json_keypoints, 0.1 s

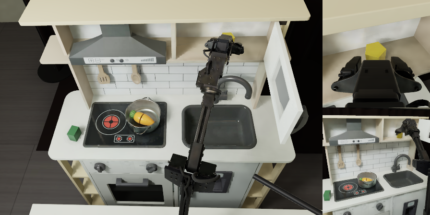R 422 -150 298, 84 -30 -46, -34 -94 -1, 51. Camera -200 12 830, 61 3 -79, -2 -100 -5
{"arm": {"points": [321.5, -114.2, 353.2, 434.1, -116.5, 298.8, 410.1, -182.9, 297.7]}}

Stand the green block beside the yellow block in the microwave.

{"arm": {"points": [284.0, -96.7, 366.9, 398.0, -98.4, 315.0, 374.3, -165.5, 314.1]}}
